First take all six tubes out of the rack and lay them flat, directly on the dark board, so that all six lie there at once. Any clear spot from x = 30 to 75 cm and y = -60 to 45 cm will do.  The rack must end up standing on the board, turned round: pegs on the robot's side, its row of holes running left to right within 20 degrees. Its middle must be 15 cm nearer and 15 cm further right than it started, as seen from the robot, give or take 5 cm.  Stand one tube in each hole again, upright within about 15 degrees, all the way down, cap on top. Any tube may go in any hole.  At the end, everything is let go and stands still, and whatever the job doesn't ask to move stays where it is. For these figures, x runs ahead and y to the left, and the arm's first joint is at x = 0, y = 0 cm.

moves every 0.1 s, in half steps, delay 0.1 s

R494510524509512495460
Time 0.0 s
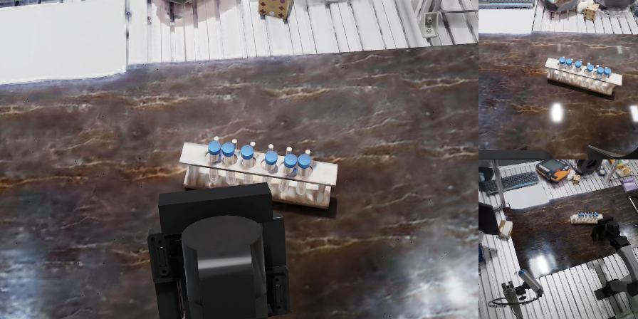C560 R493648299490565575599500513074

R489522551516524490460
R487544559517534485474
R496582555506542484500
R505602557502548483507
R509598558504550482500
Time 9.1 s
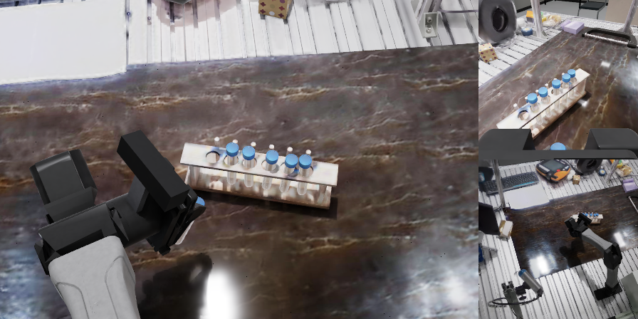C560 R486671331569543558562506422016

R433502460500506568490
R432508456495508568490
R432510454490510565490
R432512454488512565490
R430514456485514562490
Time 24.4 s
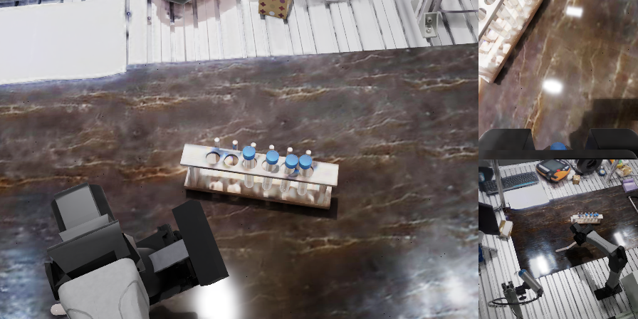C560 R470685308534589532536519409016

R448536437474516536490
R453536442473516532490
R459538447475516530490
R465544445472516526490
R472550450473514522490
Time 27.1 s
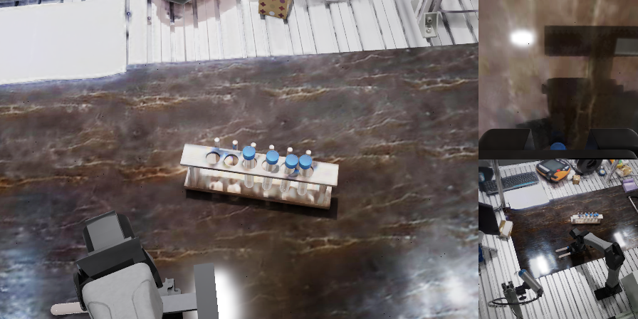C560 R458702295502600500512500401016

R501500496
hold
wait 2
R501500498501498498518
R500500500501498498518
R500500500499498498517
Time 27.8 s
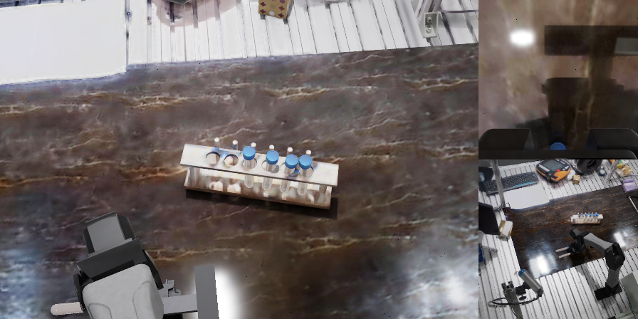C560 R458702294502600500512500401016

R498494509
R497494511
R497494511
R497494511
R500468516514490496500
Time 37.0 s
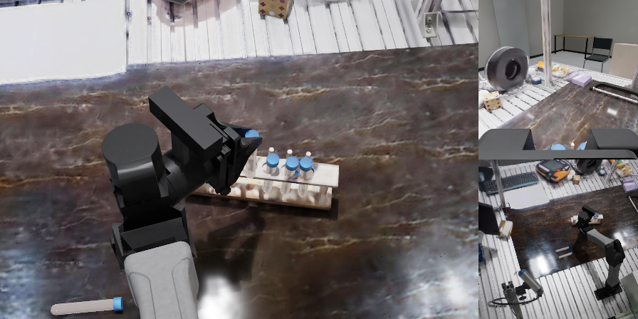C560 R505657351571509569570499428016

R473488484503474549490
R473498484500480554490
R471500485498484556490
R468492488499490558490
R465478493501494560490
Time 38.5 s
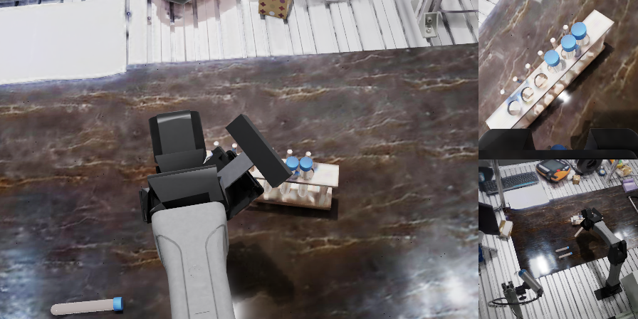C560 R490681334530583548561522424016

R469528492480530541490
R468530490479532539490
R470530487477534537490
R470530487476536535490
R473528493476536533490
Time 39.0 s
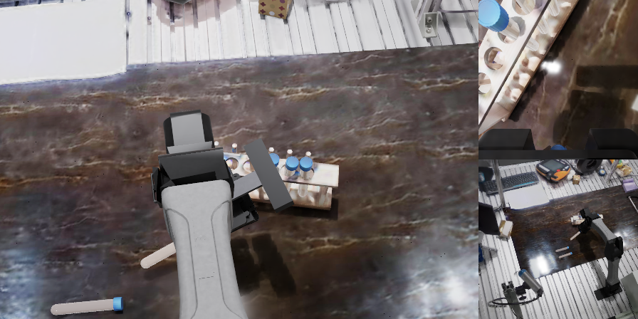C560 R484691328516596523540515409016

R476526496477536531490
R482512503485528523490
R489510507492522517490
R492506508495518514490
R496508507496516509490
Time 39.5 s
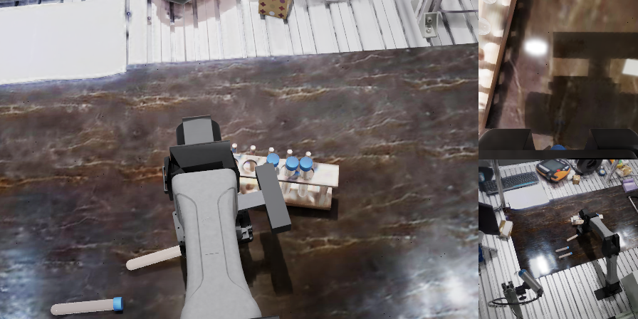C560 R480698326505600506523505403016

R500510506496514507490
R502510506496512507490
R502508506496512507490
R503506505496512507490
R502506506495510505490
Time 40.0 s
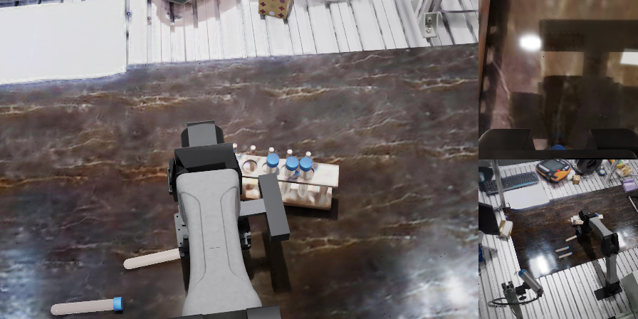C560 R479702326502600502517502401016

R503504505497508503490
R503502505499506502490
R505502505
R505502503
R505502503
R505502503
R505502503
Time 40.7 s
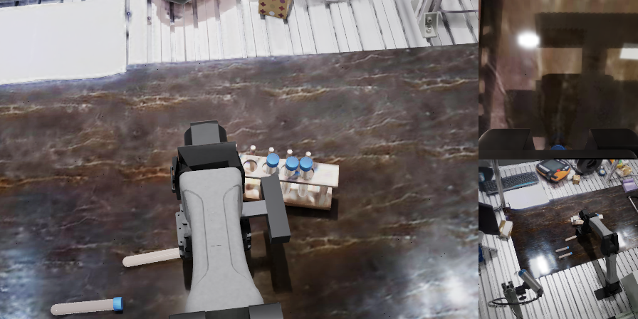C560 R479702326499600501514501401016

R505502503
R505502503
R504502501
R504502501
R504502501
R504502501
hold
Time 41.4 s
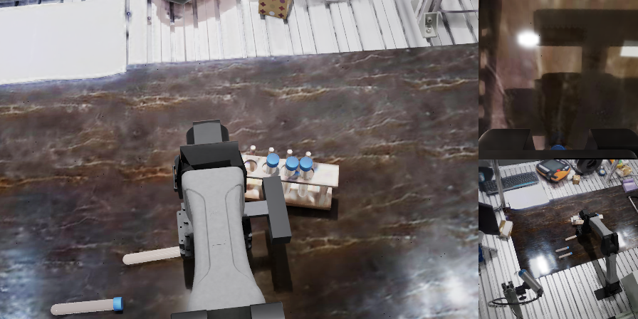C560 R479702327498600500513501401016

hold
hold
R502502499499500498518
R502502499499500498518
R502502499499500498517
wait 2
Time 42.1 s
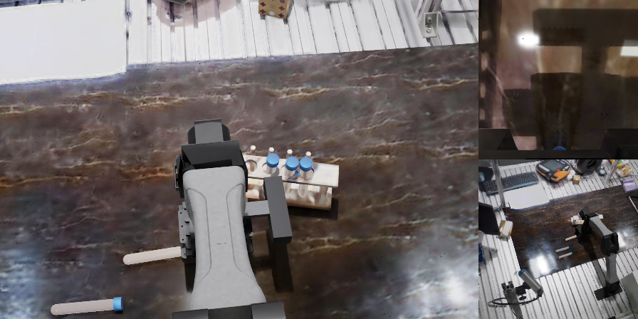C560 R480702327499600500512501401034

hold
R503472497509490494500
R509444495519480487500
R513440494527472478500
R515434494536466472500
R512430497540462471500
R506432492537460469500
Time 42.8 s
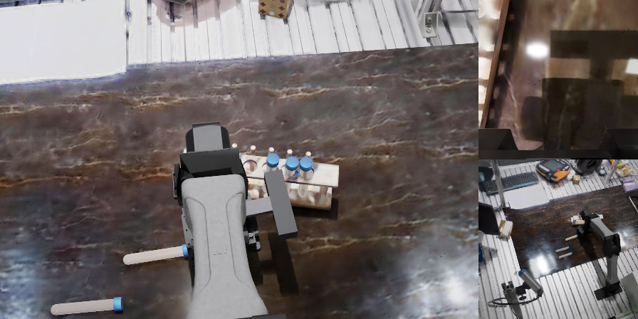C560 R484700327509599511522509403033

R510436491537460467500
R514440490534462466500
R519438493533466462500
R520436497533466462500
R518434504533468460500
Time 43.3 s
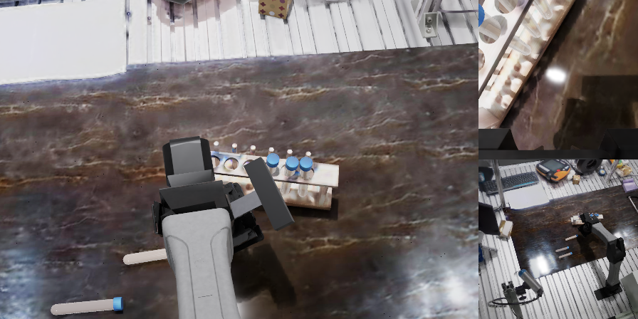C560 R487695328524590535544522413033

R520434505532470458500
R519436507532474456500
R519438507529476455500
R519438509528480451500
R521438509528482451500
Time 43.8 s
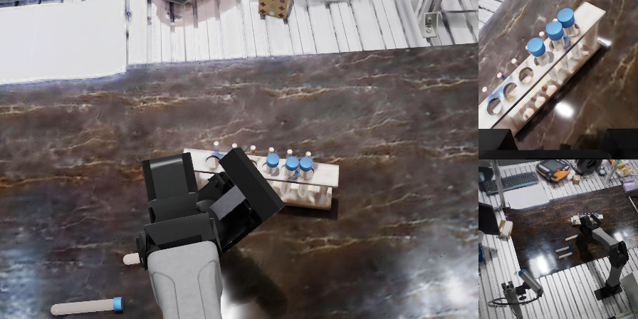C560 R492689333539572557562525426033

R523436510526488450500
R525434510523492448500
R524432514523496448500
R524434512521500447500
R525442510517506446500
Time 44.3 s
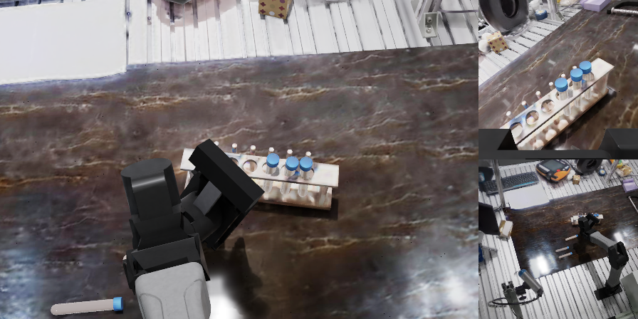C560 R496681341554545571572520433033

R527456509512512445500
R528476505506518447500
R526496497497522449500
R517504487490518461500
R513504486488514470500
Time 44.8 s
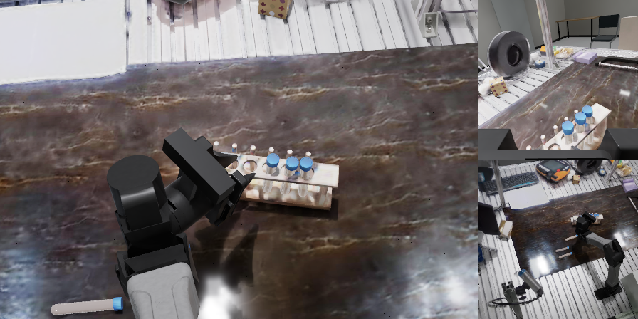C560 R502673347571514569568511428033

R509492495495510481500
R505488503500508485500
R504488507501506487500
R501484512501506489500
R502478514503506489500
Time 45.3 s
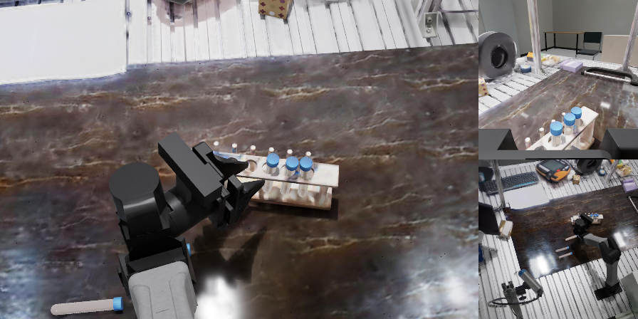C560 R506676347578508563563502422033

R499474513504504493500
R496476507500502494500
R495478505
R494476508
R492476508504496501500
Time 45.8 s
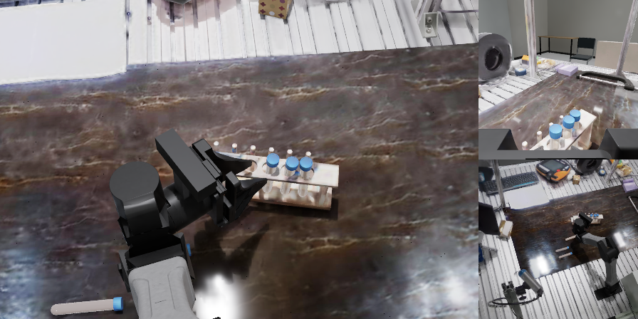C560 R507676347581504559559498419033

R490476509506496500500
R492478508506496500500
R491484506
R493490504
R494492502
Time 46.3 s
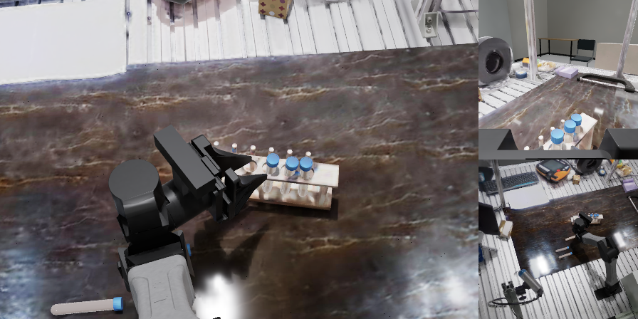C560 R507674348581503559559499419033

R494492502
R496492501
R498494501
R500494500
R500494500
R500494500
R500494500
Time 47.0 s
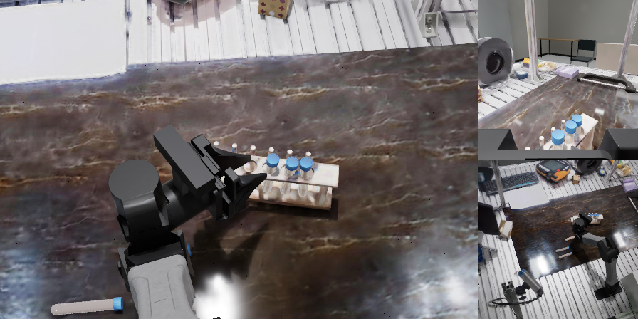C560 R507674348580503560560499420033

R500496500
R499496498
R499496498
R501496498
R501496498
R501496498
R499496498
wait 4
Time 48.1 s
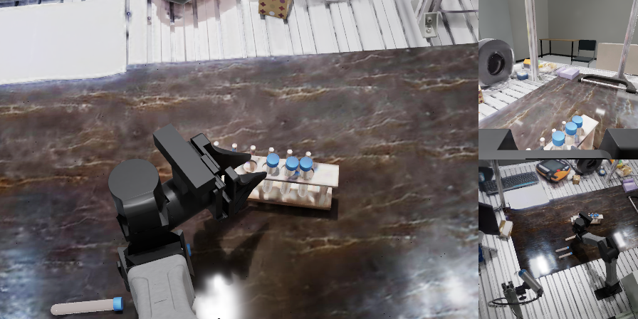C560 R507673349580503560560500420033

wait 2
R512508507
R522512513498498501500
R523516517
R524516514
R524518514
R521520515498498501500
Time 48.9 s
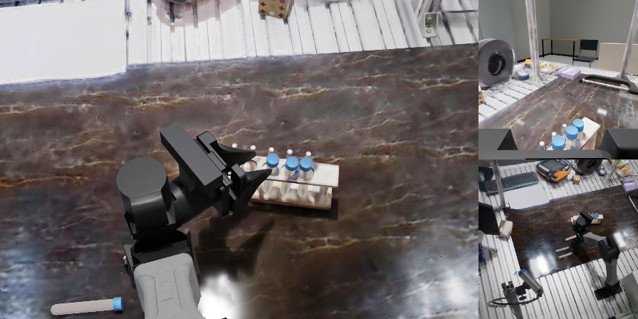C560 R509673350579503561561500421033

R521522517
R523524517498498499500
R523528517
R521532517495498497500
R516536514493498498500
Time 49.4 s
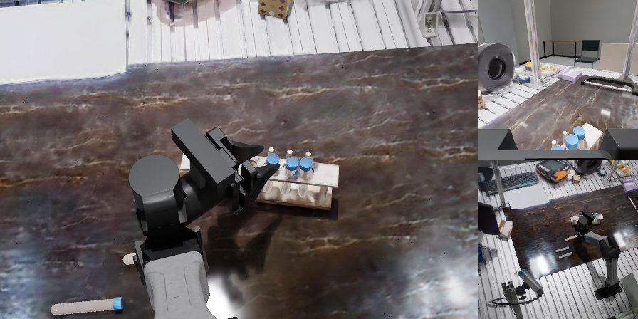C560 R511672352579502562562503421033

R511538511491498498500
R508540508491498498500
R508540508491500498500
R510540506491500498500
R510540506491502498500
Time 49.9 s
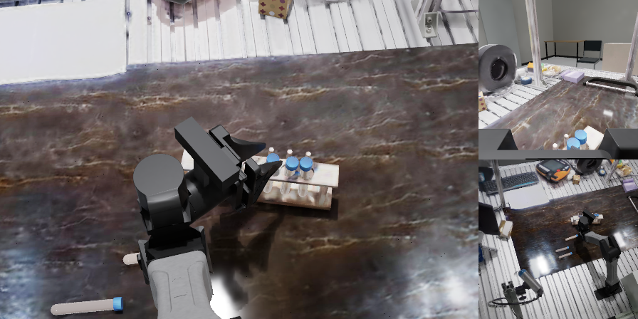C560 R512672352578501563563504422033

R508538506491502498500
R505528505493500498500
R501510504
R499496504
R499492502
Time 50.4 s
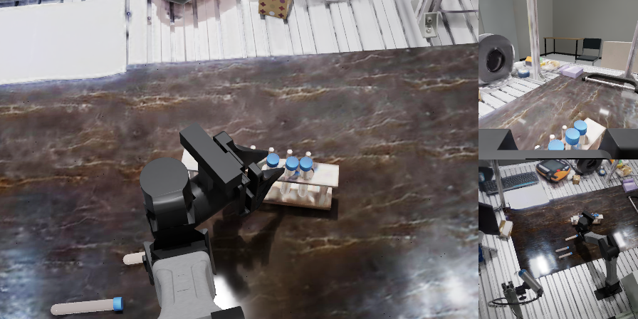C560 R513677353578503563563500422033

R501494502
hold
hold
R500498500500500500466
R500498500500500500466
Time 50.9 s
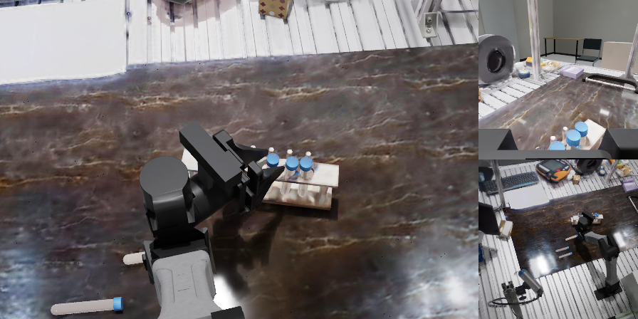C560 R513677353578503563563500422026

R500496500502500499482
R500498500502502499485
R502498499500502500485
R502500499500502500485
R501484496
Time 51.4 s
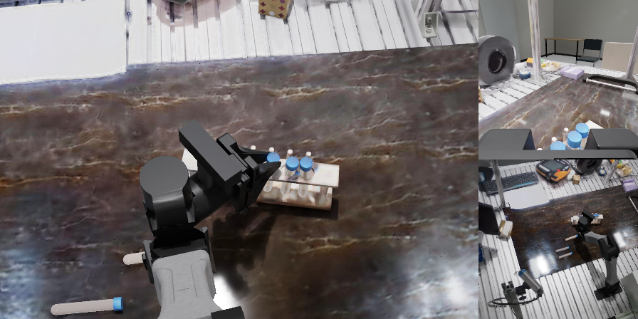C560 R513676353578503563563500422015

R502470493502500501490
R502444491507500502490
R501416489511500503490
R504390484518500504490
R504370482522500506490
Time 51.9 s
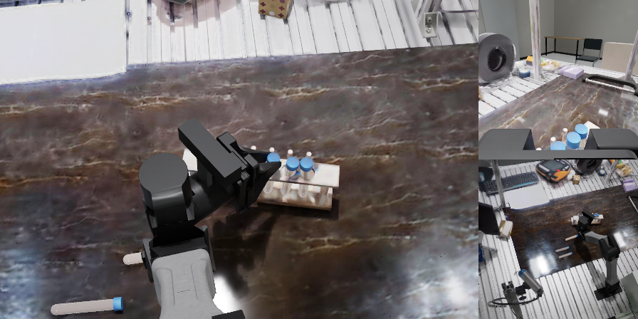C560 R513674353577504563563498423015

R504368478522500506490
R505374474520502505490
R501392473515500508490
R497406472509500510490
R484442465509500518490
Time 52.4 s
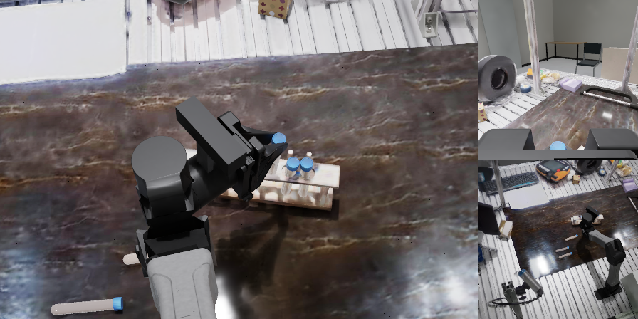C560 R514657349577502563563502423015

R475470459509498527490
R465498454509498533490
R458512453510500539490
R450520453511498541490
R449520456512498544490
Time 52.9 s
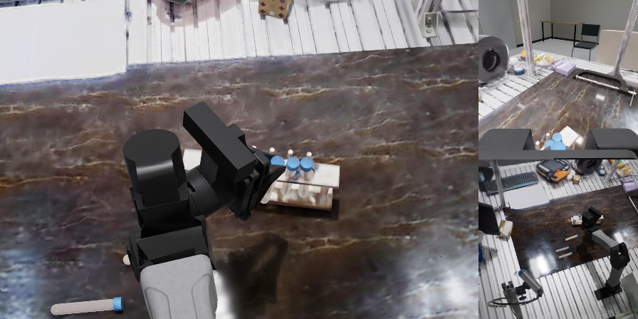C560 R512661340577519561562500421015

R447520458509500549490
R448520460508500554490
R443514472511502557490
R440510477510504561490
R440506479508506562490
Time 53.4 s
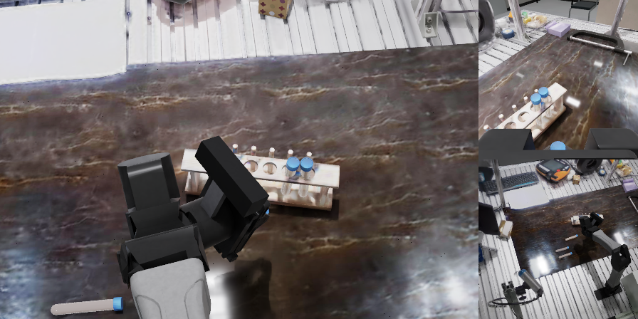C560 R507673329572544554559503419015

R440508479506508561490
R443512480501510560490
R447514481497512559490
R449524480495514557490
R451536478490516555490
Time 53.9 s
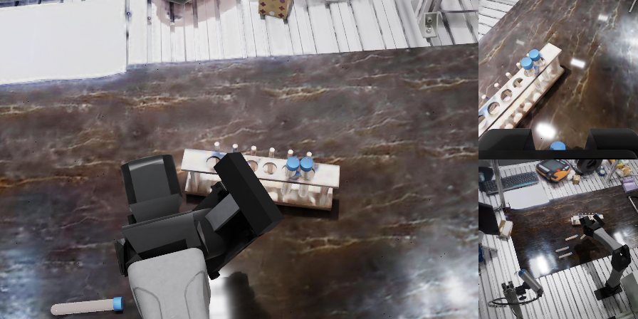C560 R498679323557569546552514415015

R451546478483516554490
R451552480481516553490
R455550487479518551490
R455544487476520550490
R455538493478522549490
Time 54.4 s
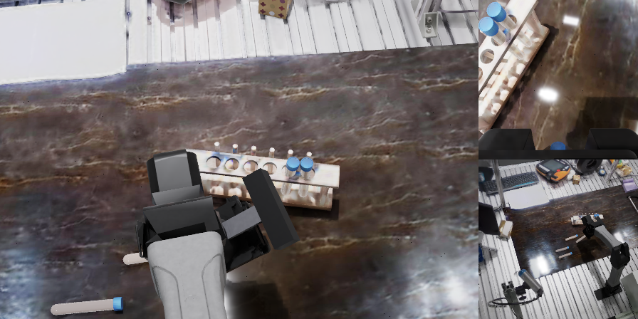C560 R492687318538588530538515409015

R457536495477522547490
R461534494475524546490
R464534495475524546490
R468532496481520538490
R472528497487516528490
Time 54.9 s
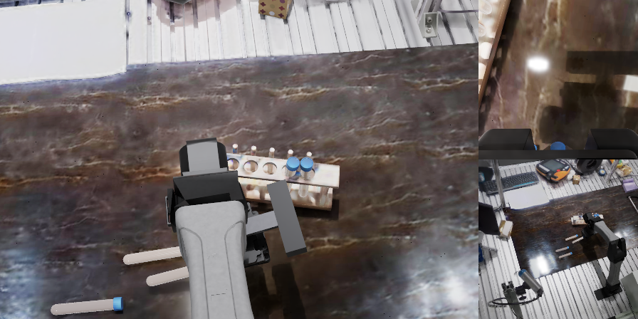C560 R488695318516598511523507403015

R478524494489512520490
R482520494490510515490
R488520495491510513490
R491520496492510510490
R491520496492508510490
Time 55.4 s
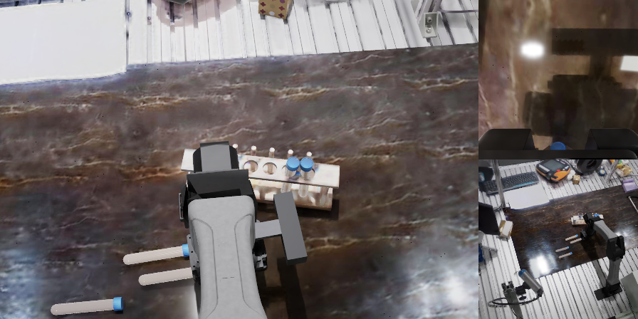C560 R486699318507600505517504402015

R492518494492508508490
R492512494494506508490
R495506495495506505490
R495504497497506503490
R495504497497504503490
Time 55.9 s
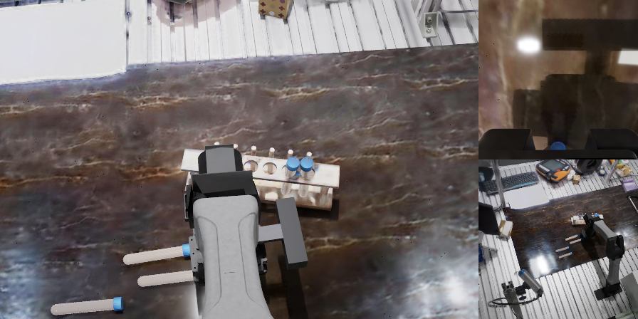C560 R485701317503600502515502401015

R495504497
R497504497
hold
hold
hold
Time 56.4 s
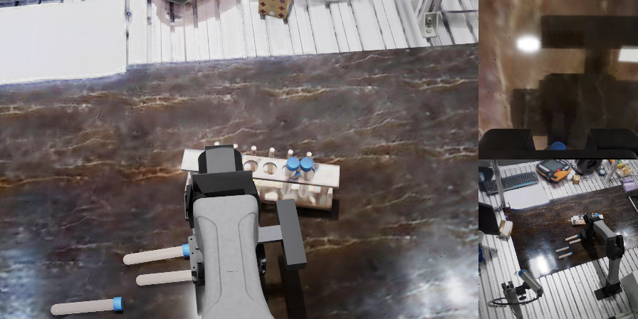C560 R484702317502600502513501401015

hold
R499502498500500500518
R499502498499500498518
R501502498499500498517
hold
hold
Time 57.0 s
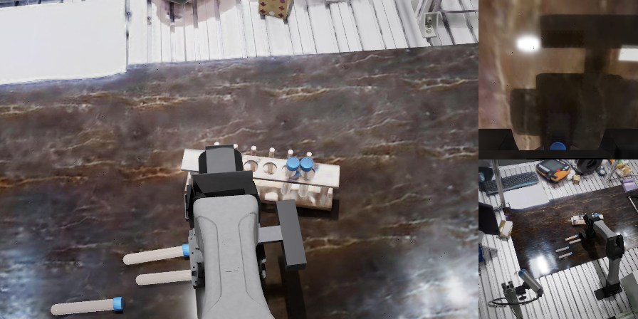C560 R484702317501600501513501401033

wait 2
R506474498508492492500
R510446499517482485500
R513440501525474479500
R517434502534468472500
R517438502537464467500
R520448497536462464500
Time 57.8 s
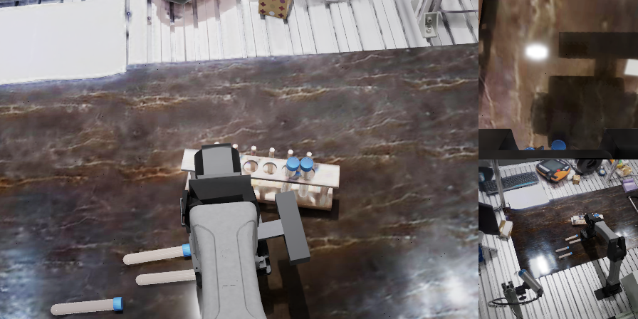C560 R487697318509599512521510403033

R526456497533464460500
R531456498530466459500
R535450507530468457500
R537446513529470455500
R536446517531472452500
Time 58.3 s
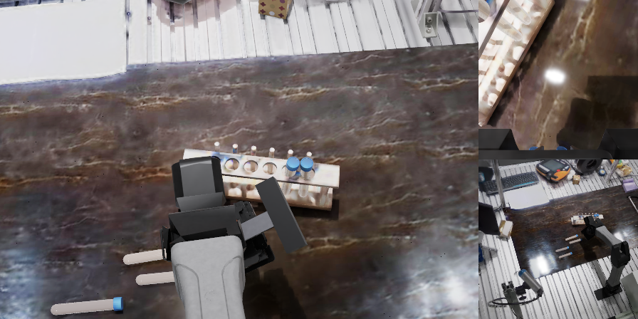C560 R491693320525590535543522412033

R533448516530474451500
R533450514528478449500
R533450514525480448500
R536448517525484446500
R536446519522488444500
